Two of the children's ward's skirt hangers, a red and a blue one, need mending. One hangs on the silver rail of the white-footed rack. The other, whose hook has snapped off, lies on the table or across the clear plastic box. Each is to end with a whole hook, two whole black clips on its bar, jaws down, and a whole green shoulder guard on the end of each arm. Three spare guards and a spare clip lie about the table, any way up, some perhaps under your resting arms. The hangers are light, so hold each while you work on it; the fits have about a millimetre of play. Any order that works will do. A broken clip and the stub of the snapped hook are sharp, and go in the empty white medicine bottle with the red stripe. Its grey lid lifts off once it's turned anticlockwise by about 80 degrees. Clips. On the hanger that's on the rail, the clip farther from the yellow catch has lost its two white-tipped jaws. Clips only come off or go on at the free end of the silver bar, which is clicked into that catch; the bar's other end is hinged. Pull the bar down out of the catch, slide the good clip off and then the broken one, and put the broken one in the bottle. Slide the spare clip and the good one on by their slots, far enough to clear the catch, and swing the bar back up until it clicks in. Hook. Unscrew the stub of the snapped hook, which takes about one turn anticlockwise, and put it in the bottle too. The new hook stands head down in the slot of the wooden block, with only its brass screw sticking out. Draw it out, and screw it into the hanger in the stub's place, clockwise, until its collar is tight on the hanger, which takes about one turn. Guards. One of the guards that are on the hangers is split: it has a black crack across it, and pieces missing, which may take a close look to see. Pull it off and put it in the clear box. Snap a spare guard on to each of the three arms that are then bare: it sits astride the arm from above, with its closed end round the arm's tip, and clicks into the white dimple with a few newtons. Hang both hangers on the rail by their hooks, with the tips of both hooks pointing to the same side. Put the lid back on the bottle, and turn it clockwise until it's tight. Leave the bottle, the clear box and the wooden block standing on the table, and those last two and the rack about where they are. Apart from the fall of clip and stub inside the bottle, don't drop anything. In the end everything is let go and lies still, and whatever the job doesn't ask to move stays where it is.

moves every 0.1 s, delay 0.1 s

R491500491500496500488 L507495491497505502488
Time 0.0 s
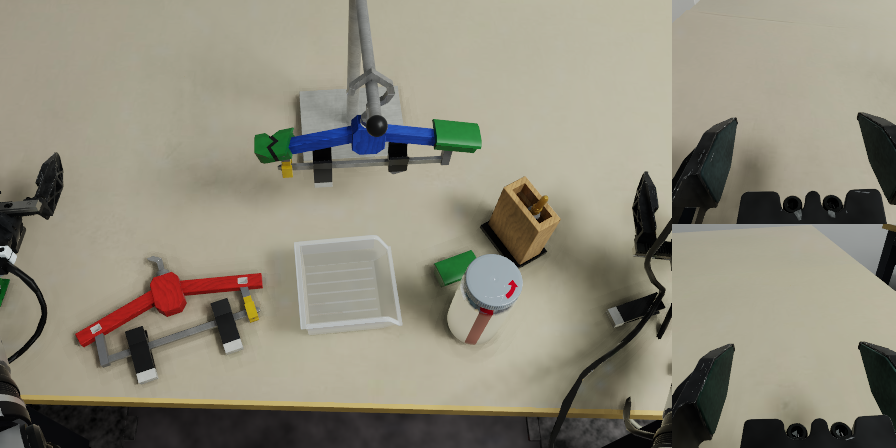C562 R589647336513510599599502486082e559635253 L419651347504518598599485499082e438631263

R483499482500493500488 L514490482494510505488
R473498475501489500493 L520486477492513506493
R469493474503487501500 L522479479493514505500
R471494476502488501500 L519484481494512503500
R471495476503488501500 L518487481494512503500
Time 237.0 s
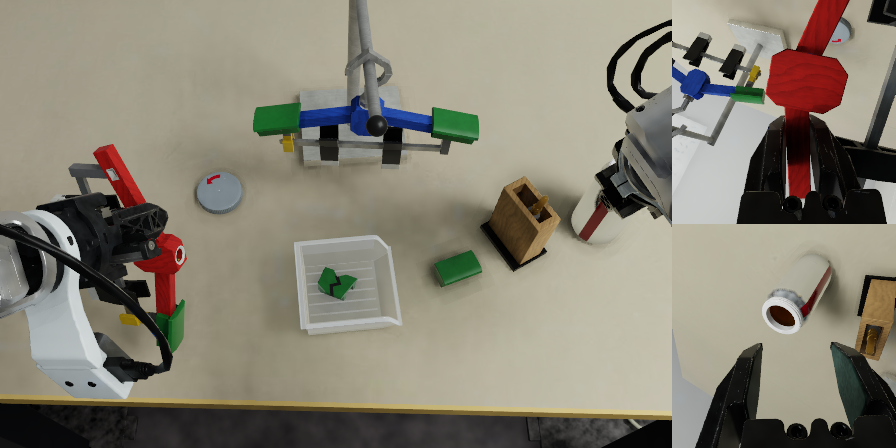C562 R563627321528589536413539470046e554574269 L462624316535572560409540505014e421599254

R482507487502519512500e510506497
R481510487502520512500
R480513490501520512500
R480515491501520512500
R481520491500520512500
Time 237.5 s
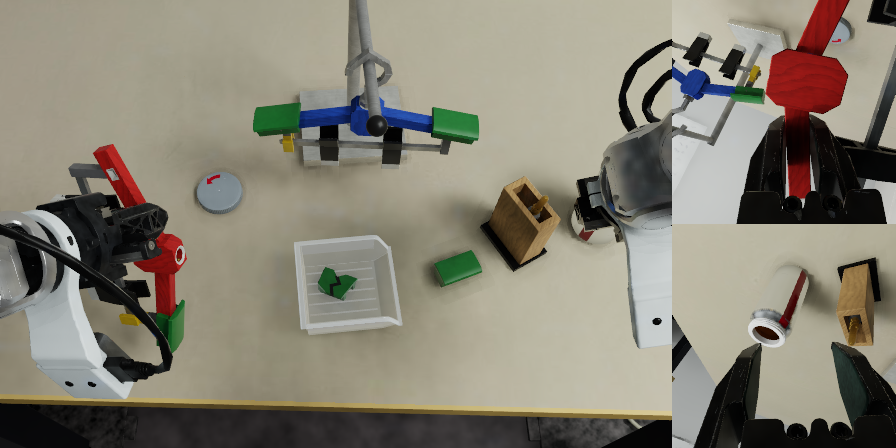C562 R557629317525591532404527500046e558576267 L462624316535572560409540505014e421599254

R481521492500521511500
R481522493500522511500
R481522494500522511500
R480522495500521511500
R480521496500521511500
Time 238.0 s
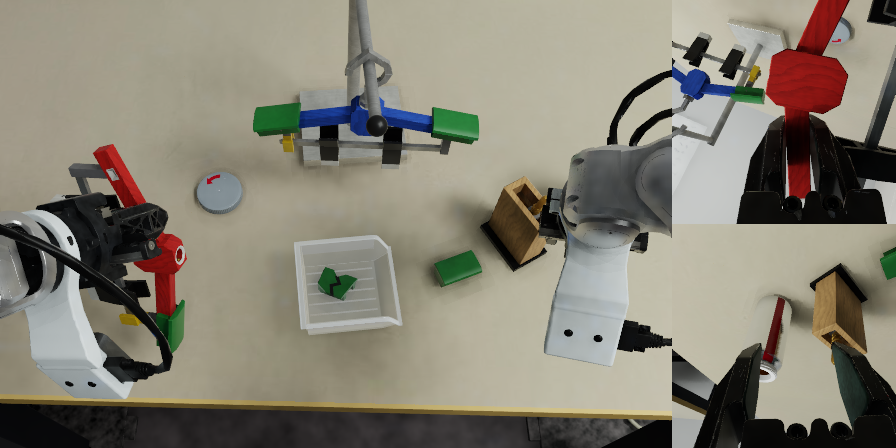C562 R550638316521594526407511534046e558578268 L462624316535572560409540505014e421599254

R479521496500521511500
R479521497500522511500
R477519499500522510500
R477517501500522510500
R476515503500522509500
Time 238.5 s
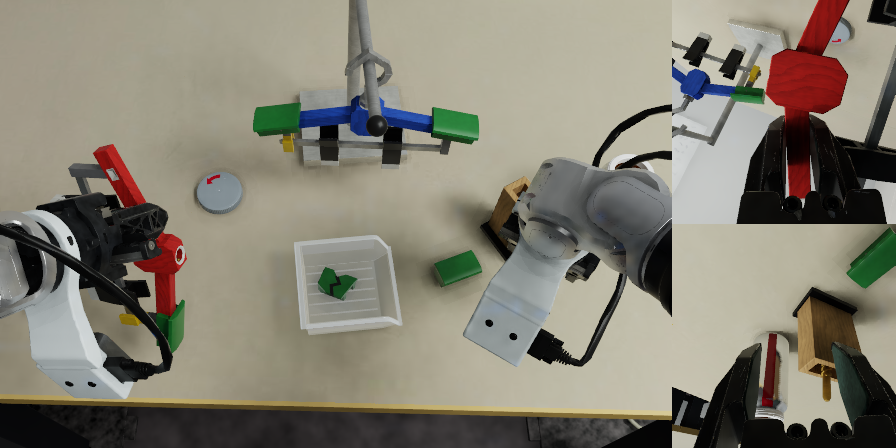C562 R544645316518596521420501560046e556581272 L462624316535572560409540505014e421599254

R476513504499523509500
R475510507498524507500
R475507509498524506500
R475506510498524506500e481518514
R478505510498522505500e482518512
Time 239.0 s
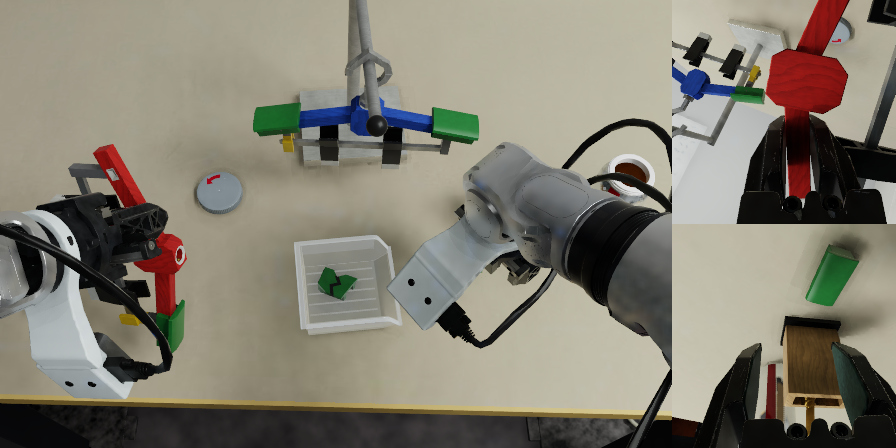C562 R535649319517598514444498583046e549586277 L462624316535572560409540505014e421599254

R482503509499517505500
R486505507500511504500
R492509503499507503500
R493511501499505502500
R494509501499504502500
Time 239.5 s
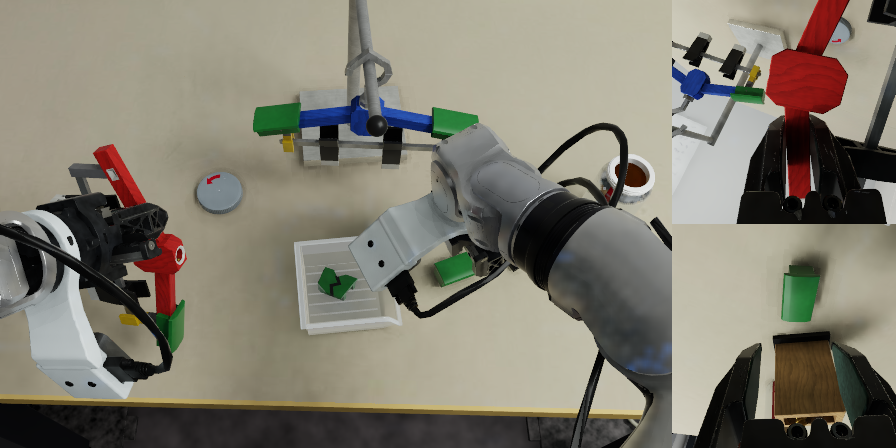C562 R531652323517598510459498591046e544592280 L462624316535572560409540505014e421599254

R494509501499504502500
R494510501499504503500
R494510501499504503500
R495506501499502502500
R495504500
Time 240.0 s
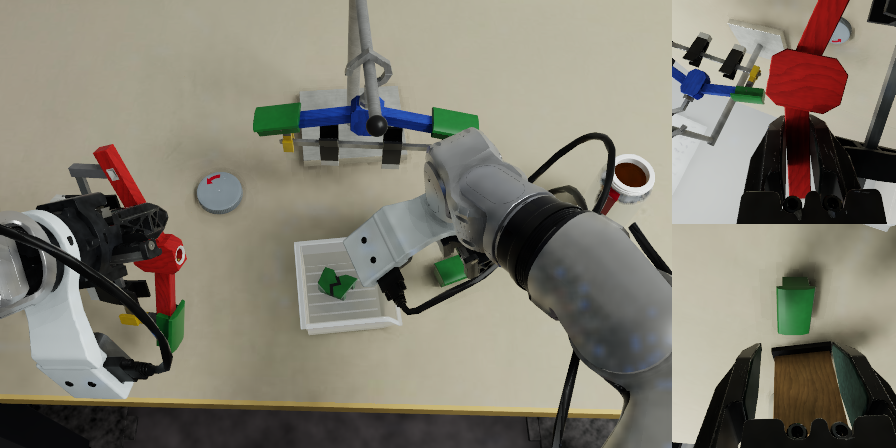C562 R530655324517598509463498593046e542595281 L462624316535572560409540505014e421599254

R496502499
R496503498
R496503498
R496503498
R496502498
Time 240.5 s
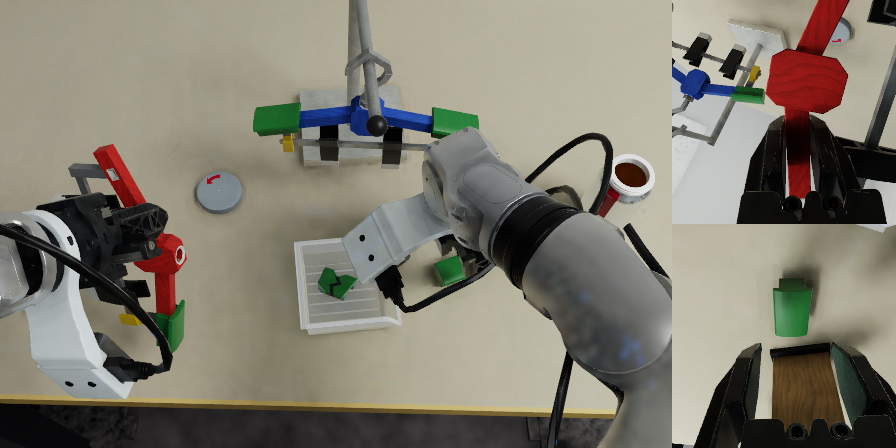C562 R530656324516598509463498593046e541595281 L462624316535572560409540505014e421599254

R497501499
hold
hold
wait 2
R501508499500501501500
R502514499
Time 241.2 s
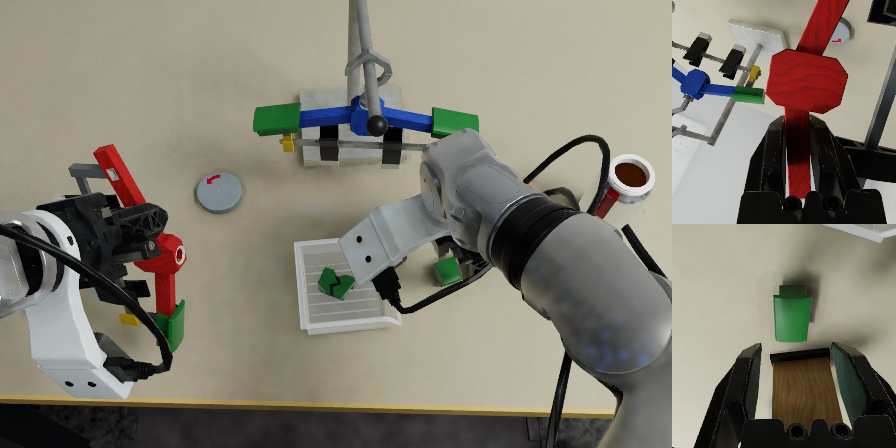C562 R529656323515599508464499593046e541596281 L462624316535572560409540505014e421599254

R502513500500501501500
R502510502
R502509503
R502509502
R503507503
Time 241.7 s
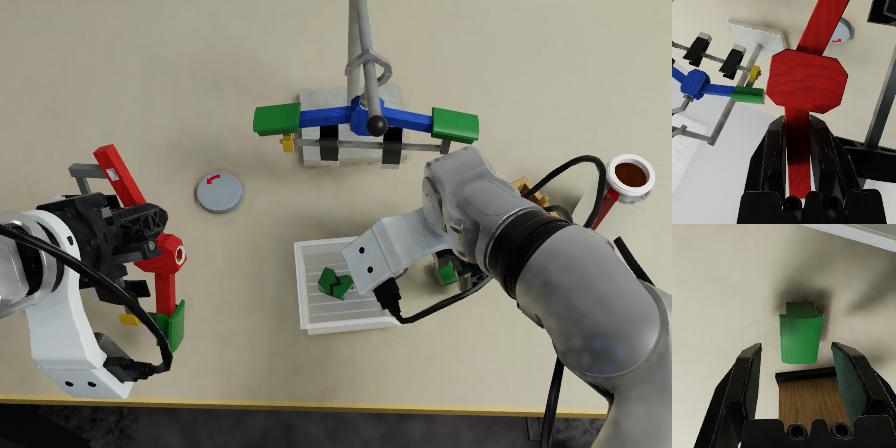C562 R529662322514599506465499594046e541600281 L462624316535572560409540505014e421599254

R504507503
R504507503
R504508503
R504505503
R504502503501500499460
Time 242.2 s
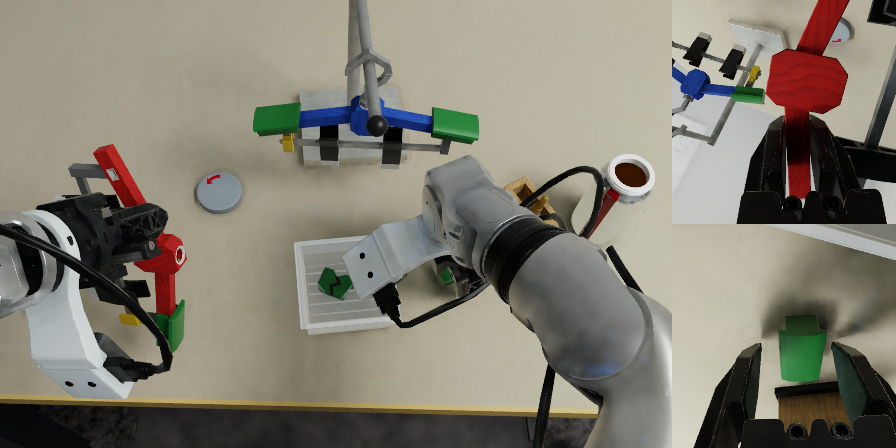C562 R530666323513599506466499594046e540602281 L462624316535572560409540505014e421599254

R504499503501500499460
R504499502501500499468
R503500501500500499474
R503500501500500499474
R503500501500500499474
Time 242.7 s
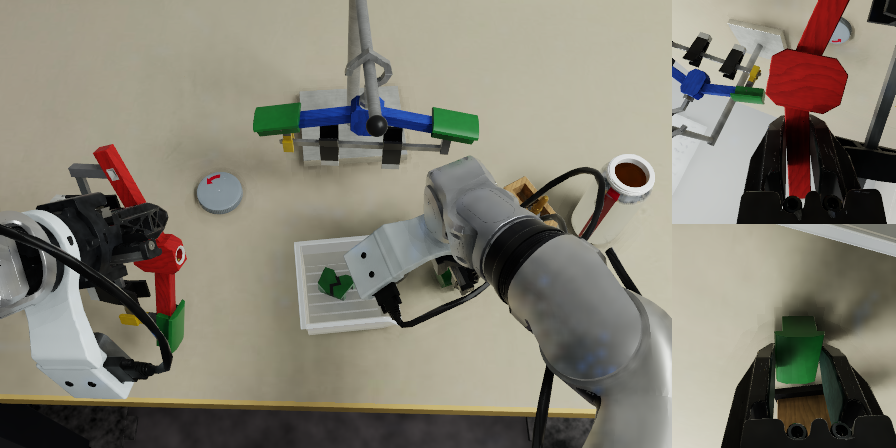C562 R530666323513599507466498594027e540603281 L462624316535572560409540505014e421599254

R502500501
hold
hold
hold
hold
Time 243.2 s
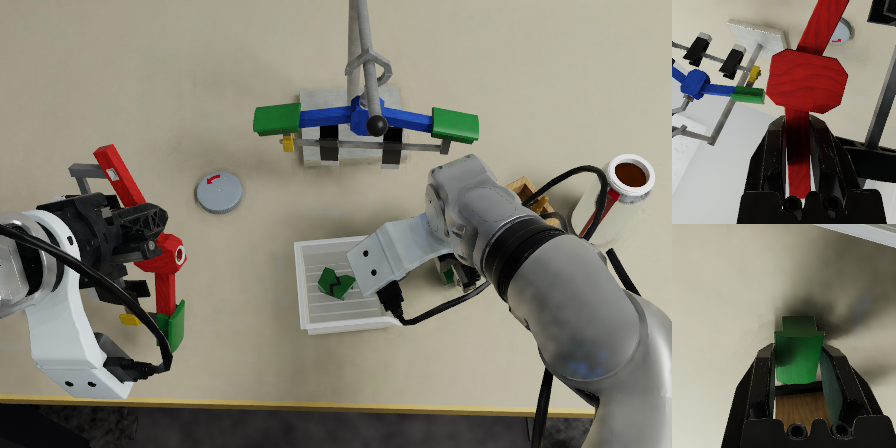C562 R531666324514599507466498594027e542601281 L462624316535572560409540505014e421599254

R501486498501500501490 L506498497501501498490
R502473496501501502490 L512495493501501495490
R504465488502503507490 L518492490502502492490
R504467480501504511490 L521490490503502490490
R502475480501504511490 L517492492502501492490
R499477478502503513490 L518492492502501492490
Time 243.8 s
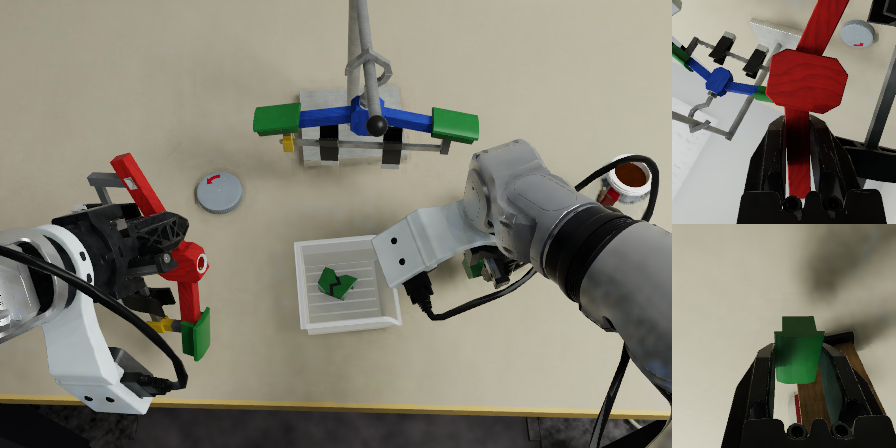C562 R536653319508599509472494596027e552591277 L468622312543567561413548509014e421599253

R502474477503504515490 L519492492502501491490
R503476479503504513490 L517493493502501492490
R498475479502503513490 L519493495502501492490
R497471478502504514490 L521493495502501492490
R498472481502505513490 L519495496502501493490
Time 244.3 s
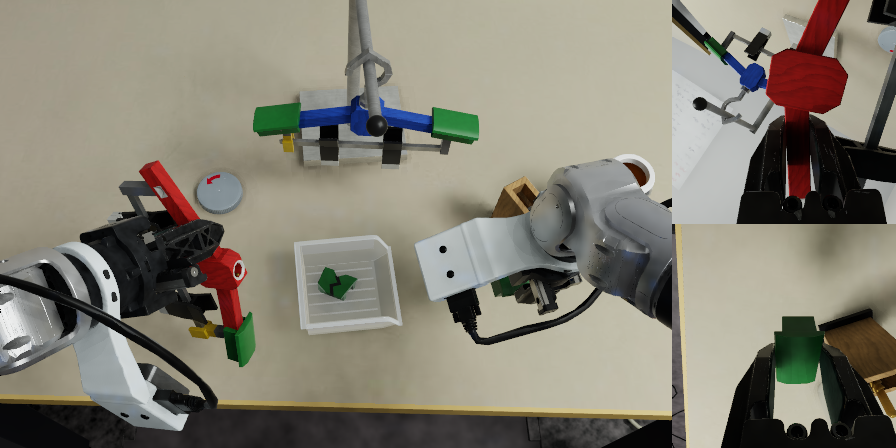C562 R541642310491599514482485597027e564584266 L477618310551559562419557512014e421600253

R492471481501504512490 L519495497502501493490
R490467482501505512490 L520495497502501493490
R491469485501505511490 L518496498502500494490
R487469487499505510490 L517496499502500494490
R483466488499505509490 L520496500502500494490
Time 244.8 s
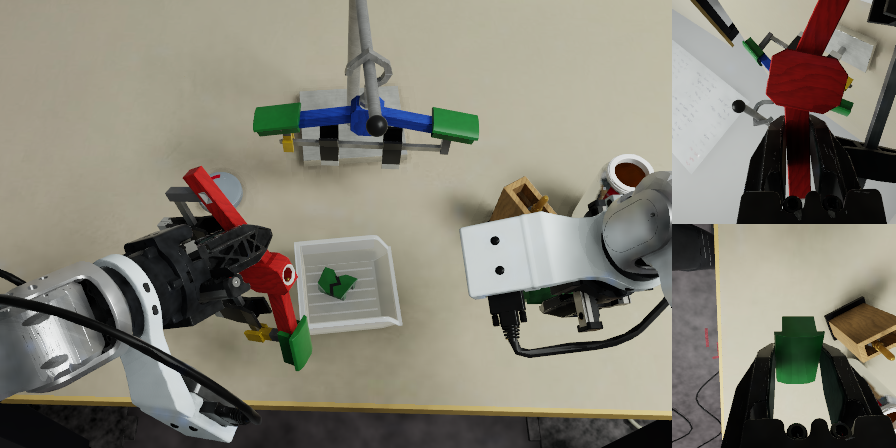C562 R541630303478596516493482598027e570580256 L486616308559552562426565516014e422603257

R484469491499505508490 L517496500502500495490
R482469492498505507490 L518496500502500495490
R479467493497505507490 L518497500502500494490
R481469495498505507490e496495503 L518497499502500494490
R480470495497505507490e494494505 L517498500502500495490
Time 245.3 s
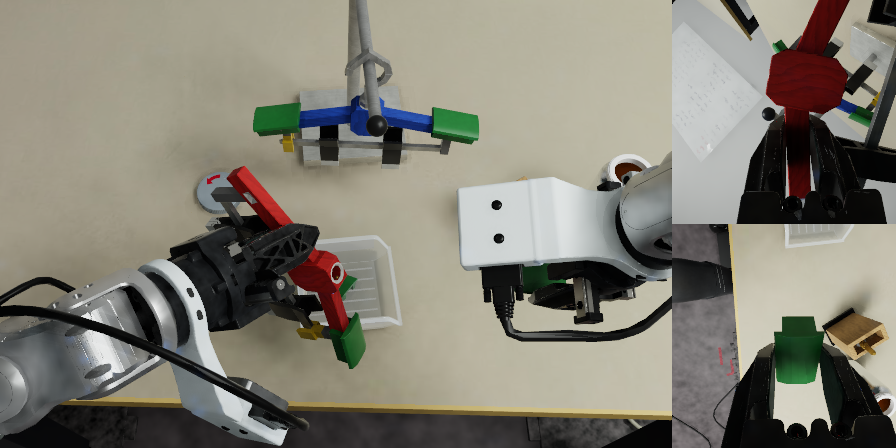C562 R535616301471594517504483599027e568576254 L495614307565544562433572518014e426607262

R478466496498506507490 L520497500503500494490
R479468497498505506490 L518497500503500495490e513514513
R479469496497505507490 L518497500503500494490e514515512
R478468497496505508490 L520497500503500493490
R479470497497505507490 L517496500503500494490
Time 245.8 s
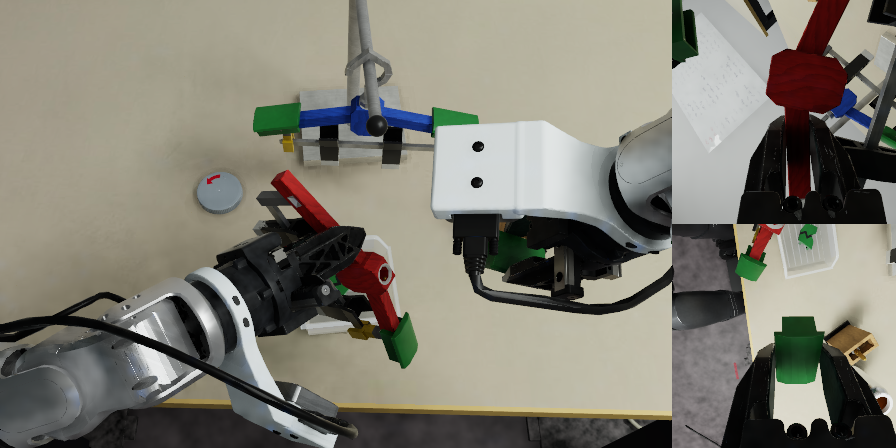C562 R527603300466593516512487598027e564572256 L504613307570536562441578521014e432613268

R479470498496505508490 L518500498503500494490
R476468498496506508490 L520500497504500493490
R479472499496505507490 L519500497504501493490
R477474499493508506490 L519501496504501492490
R475475500489511506490 L522503494505501490490
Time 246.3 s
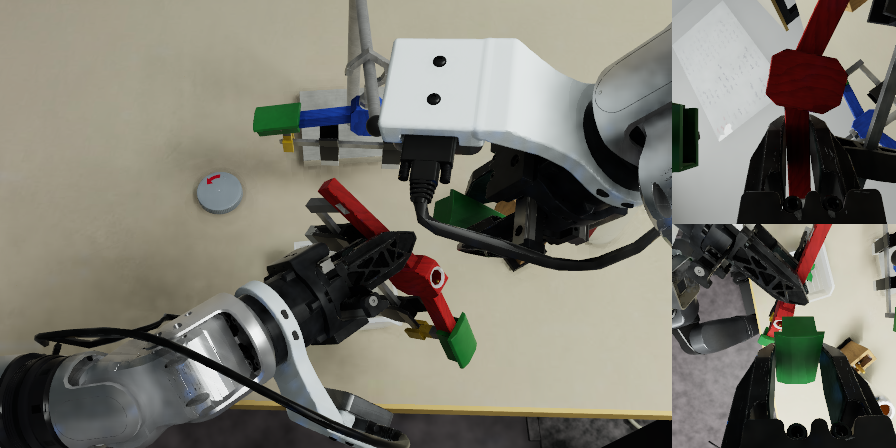C562 R518591300460590514521494598027e555566260 L512613306574527562449582524014e438619271

R480493505486515501490 L524510495505502488490
R491512509485517497490e472494511 L521515499505501489490
R499528516489513496490e482503513 L514519504504501493490
R498533520492508498490 L510519506504501496490
R498527518496504500490 L506515505503501499490
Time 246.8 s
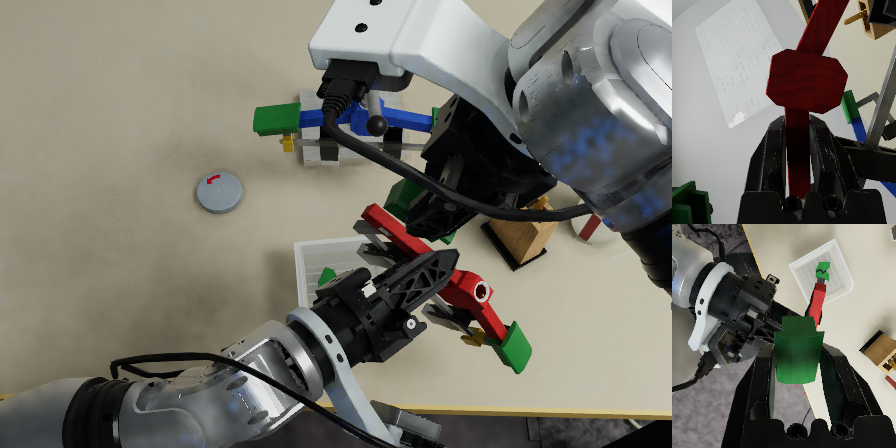C562 R513596304465593504539511592027e545564265 L520620306577515562461588528014e443627270

R496524518 L505515504
R495522517 L505514503502501499490e503510494
R493522516 L504514503e502510494
R494514512 L504508501503502499490
R494511509 L503505501503502499490
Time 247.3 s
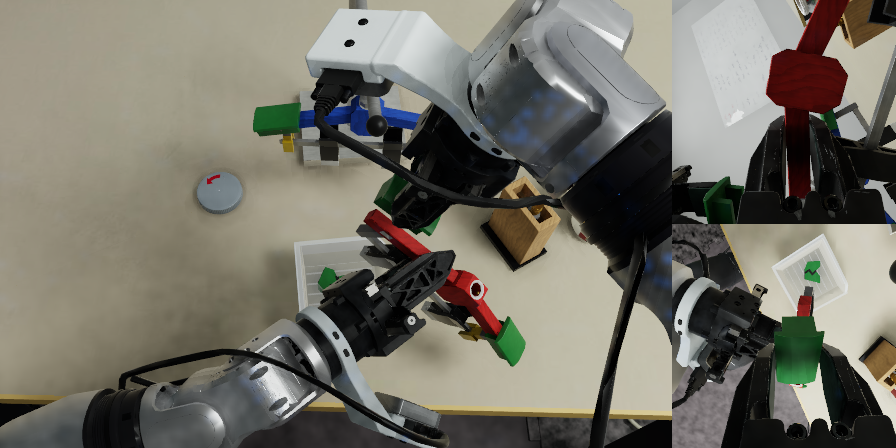C562 R512607311466594503541511591027e542570271 L521627309577514562461588528014e444630267

R494509507 L503506499
R494510506 L503506499
R494508505 L504504498
R494506504 L504503498
R494505504 L504503498
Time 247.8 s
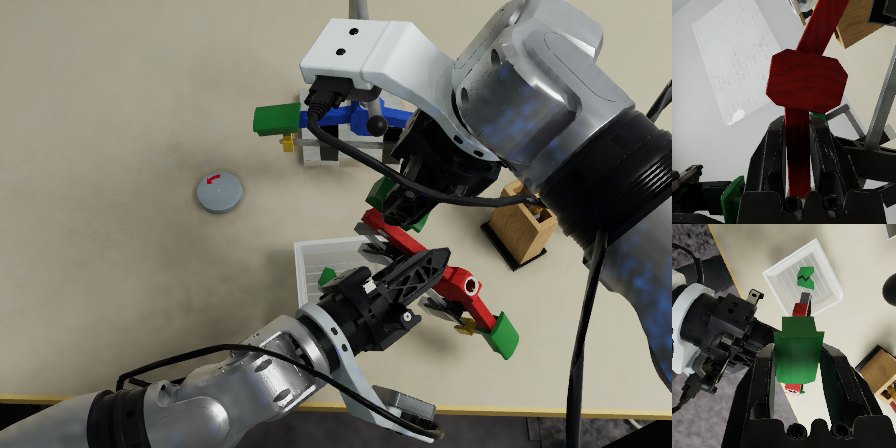C562 R511612314466594504540511591027e541573273 L521631311577514563461588528014e444631267

R495506504 L504503497
R495506504 L504503497
R495504503 L504501496
R495501501 L504499496
R496499500 L504498495
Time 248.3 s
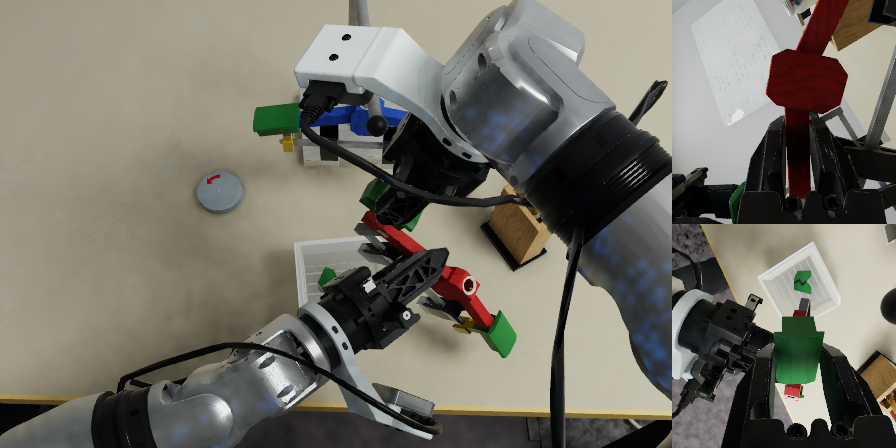C562 R510614315466594504540511591027e540574274 L521633312577514563461588528014e444632267

R497499499 L504497495
R497499499 L504497495
R497499499 L504497495
L503497495
L502498496
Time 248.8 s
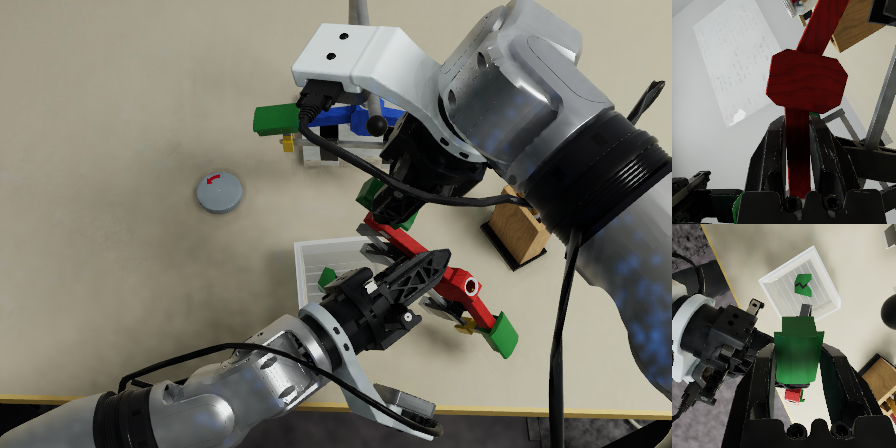C562 R509614315465594504540511591027e540574275 L522632311577513562461588529014e444632267

L501499498
hold
hold
R499502502
R498504503499501500490
R497505505
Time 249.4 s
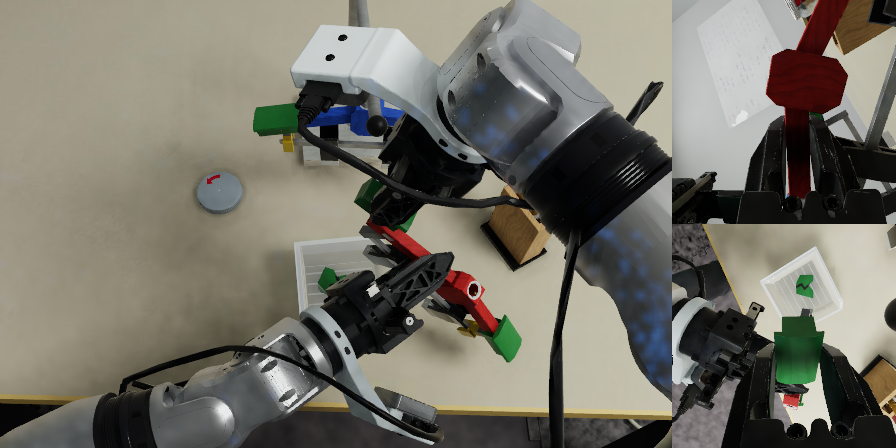C562 R509615315465594503540512591027e540575275 L522632311578513561462588530014e444632267

R497504505499501500490
R498504504
R500504503
R501504503
R500503503
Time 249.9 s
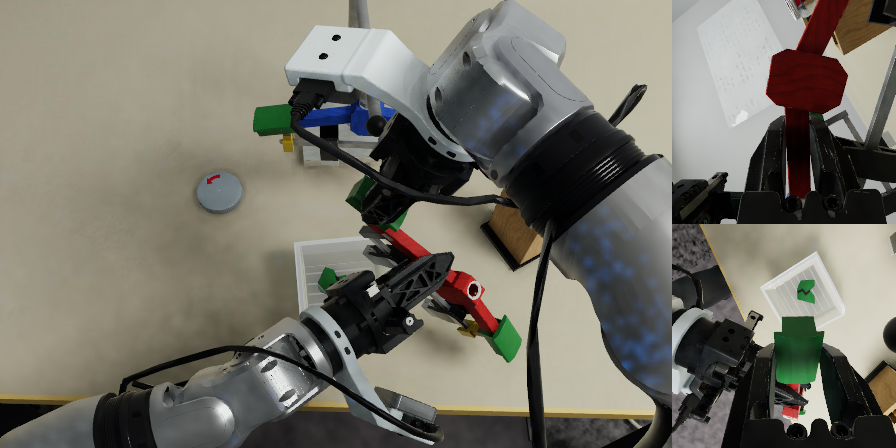C562 R507617316464593501541514590027e538576276 L522632311578513561462588530014e444632267

R499503503
R499502502
R499502500
R497501498
R497501496
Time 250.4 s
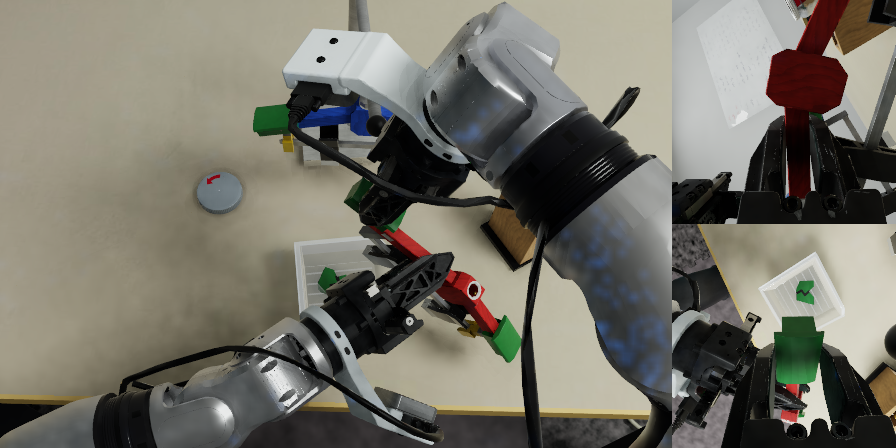C562 R507618316464593502541514590027e538577276 L522632311578513561462588530014e444632266

R497501495
R498500496
R497500497
R497501499
R497502501
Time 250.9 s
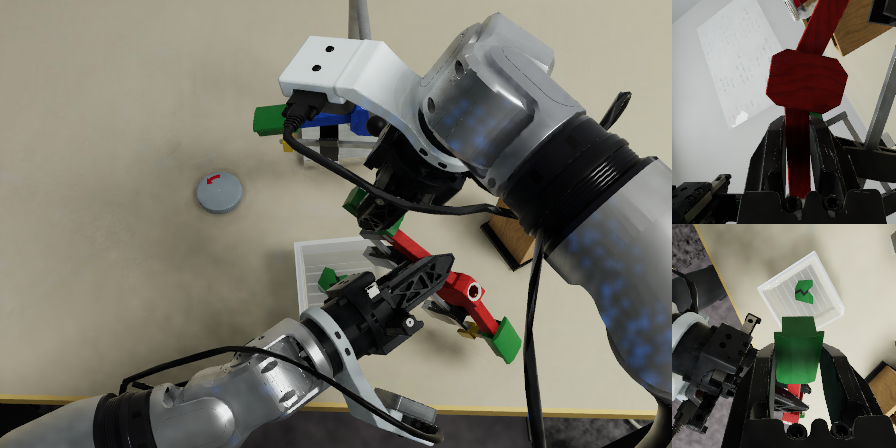C562 R507618316465594504542512590027e539577276 L522632311578513561462588530014e444632266

R498503502
R498503502
R499502501
R500502501 L501498499
L501498499
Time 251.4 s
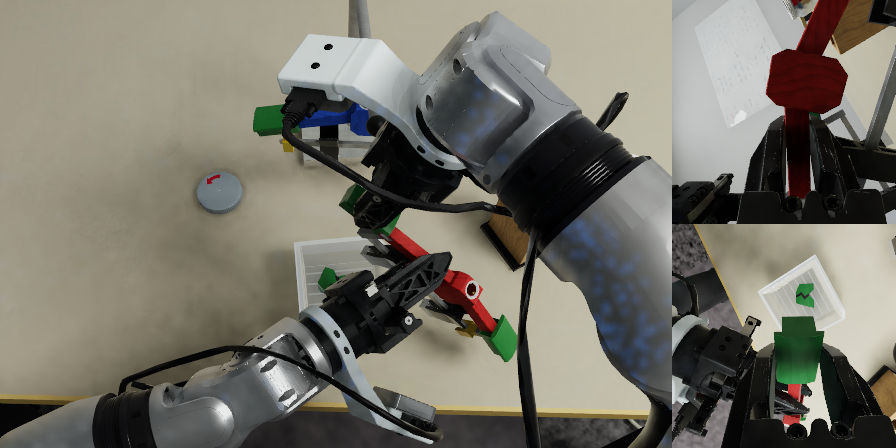C562 R506619317464593503541513590027e538577276 L522632311577514562461587529014e444632266

L501498499
L501498499
L501498499
L501498499
L501498499
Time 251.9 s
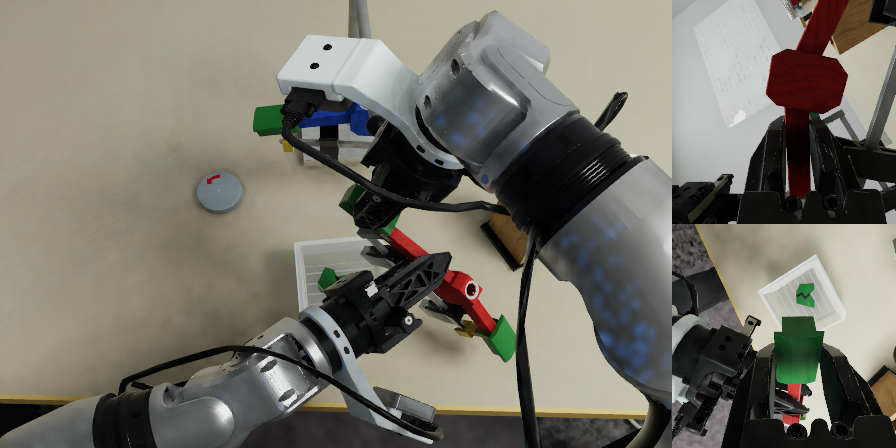C562 R506619317464593502541513590027e538577276 L522633311577514562461587529014e444632266

L501498499
L501498499
L501498499
L501498499
L501498499
R499501500504502498490
R498501500507505496490
R498502500510507495490 L501498499
R497501500510507495490 L501497500
R497500500510506495490 L501498500
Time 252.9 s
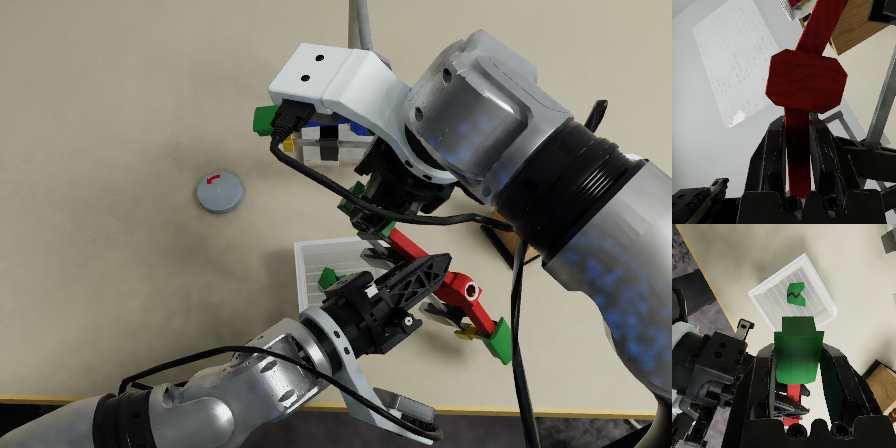C562 R506620317470595514547502588027e539577276 L522633311577514562461588529014e444632266

R498501500510507495490
R498500499505506497490
R497501498501504499490
R499502497498502501490
R499502497498502501490
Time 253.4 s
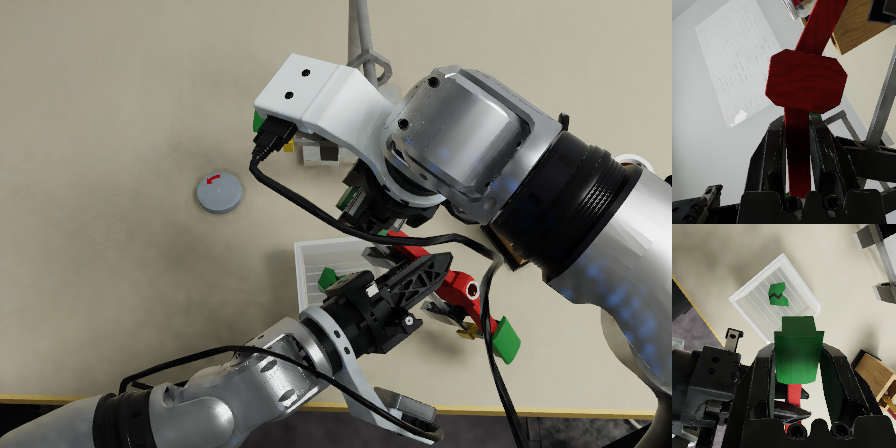C562 R505620317477595523553492584027e540577276 L522632311578514562462588529014e444632266

R501504496
R502505495
R504506494e507496497
R506507492e508496496 L499498501
R508509491497500500490 L499498501
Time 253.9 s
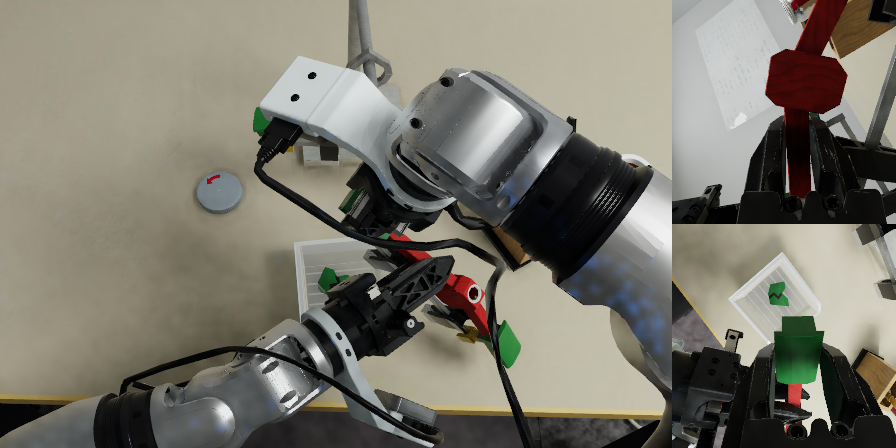C562 R506621316476594524554492584027e542577276 L522633310578514561461587529014e444632266

R509510490496500500490 L498498502
R510510490496500499490 L498497503
R511511490496501499490 L498497503
R513512490496502498490 L497497503
R512511490496501499490 L498498502
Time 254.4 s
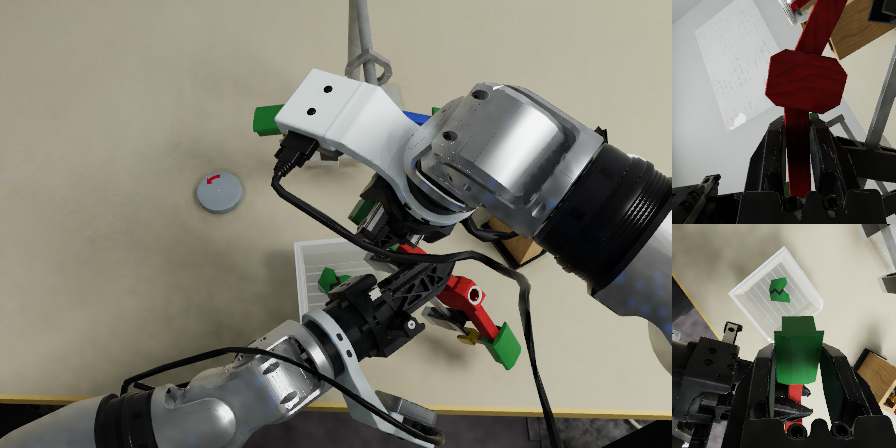C562 R509622315474594524554493584027e546577274 L522633311578514561461587529014e444632266

R512510491497501498490 L499498501
R512511491497501498490
R509510492497501498490
R507509494496501498490
R506509495495501498490
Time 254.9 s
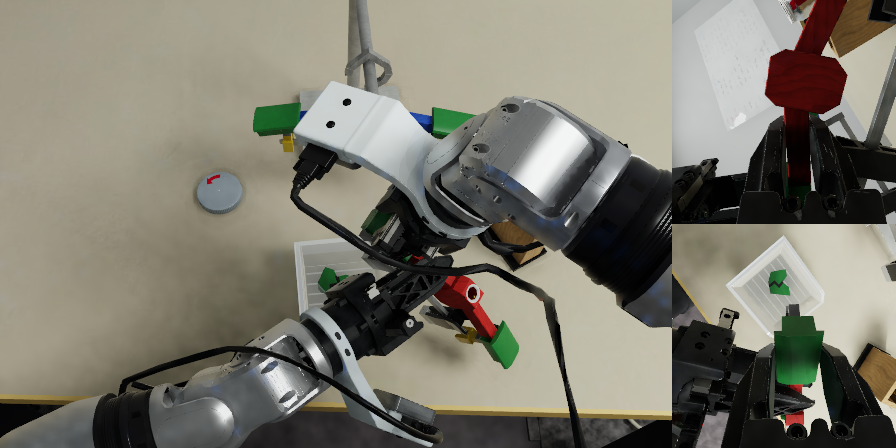C562 R511624314473593525554493584027e549577274 L522633311578515561461587529014e444632266

R506510494495501498490
R503506497497500498490
R500503499498498498490
R500500500499498498490
R500498500500498498490
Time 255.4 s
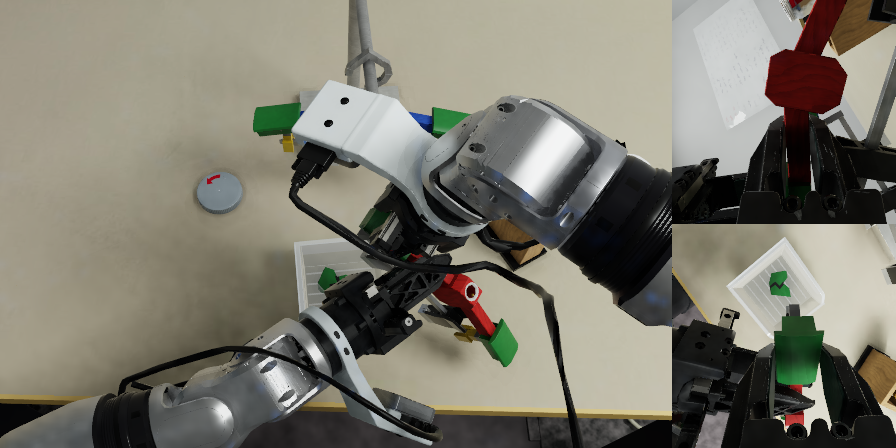C562 R510623314473593524552493585027e548577274 L521633311577514562461588529014e444632266

L502500498
R502501498 L502501498
R502502498 L502502498
R502502498 L502502498
R502502498 L502502498
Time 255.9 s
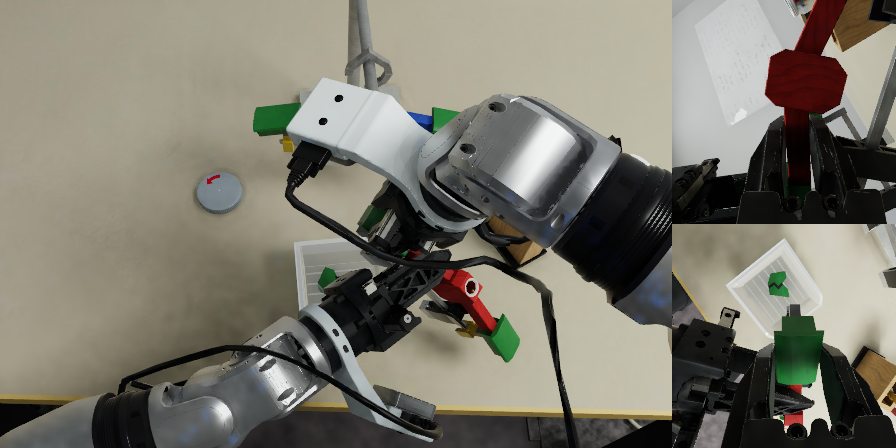C562 R510623314474593524551492586027e548577274 L522632311577513562462588529014e444632266

R501502497 L501502498
R501502498 L501502498
R501502497 L501502498
R501502498 L501502499
R501502498 L501502499
R501502498
R501502498
R501502498
R500502498
R500502498
R500501498499500499520
R500501498499500499520
R500501498499500500517
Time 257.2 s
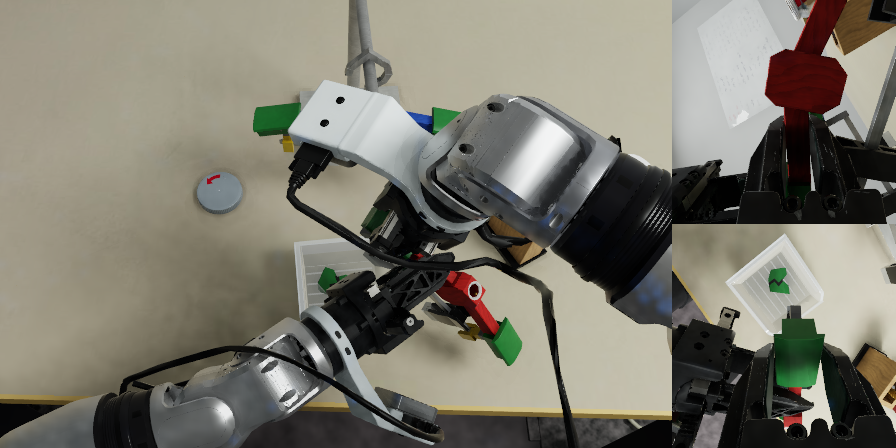C562 R510624313476594522551492586044e547577274 L524629309580508559466588534014e444632267

R500497500 L493512506496496504490
R499497500 L493512505496496503490
R499497500 L495508503497498502490
R499497500 L497505502
L499502501
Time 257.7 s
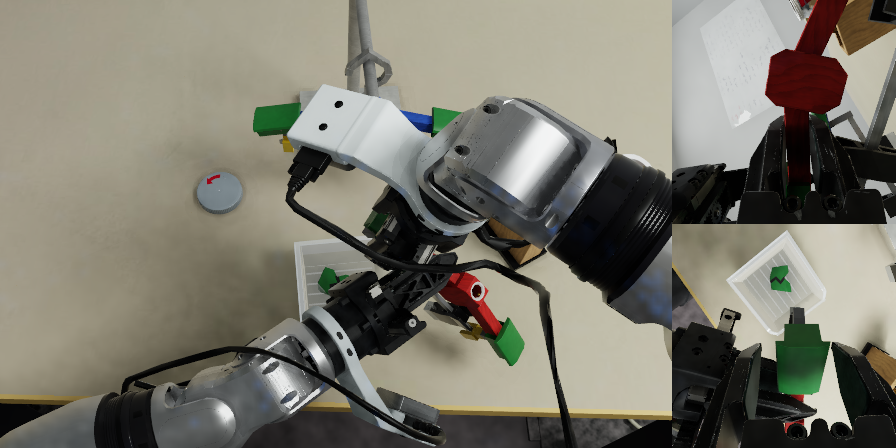C562 R510624314475594523551493586046e547577274 L522632311578513561462587531014e444632267

hold
hold
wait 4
R503489497 L498497500
R507477494 L496495500
R511469503505500501500 L495493500
